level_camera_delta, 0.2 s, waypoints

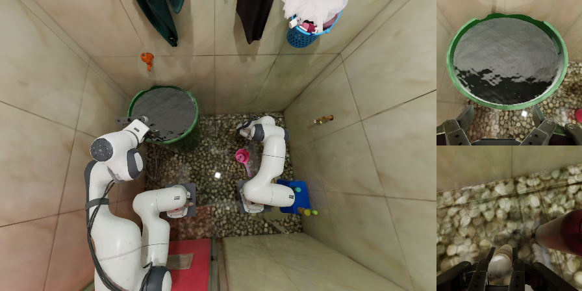R 347 1383 572, 4 94 34, 99 1 -15, 28. L -359 732 262, -4 88 48, 100 0 8, 87. Camera 1544, 2 97 25, 100 -2 0

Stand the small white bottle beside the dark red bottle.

R506532502501499499472
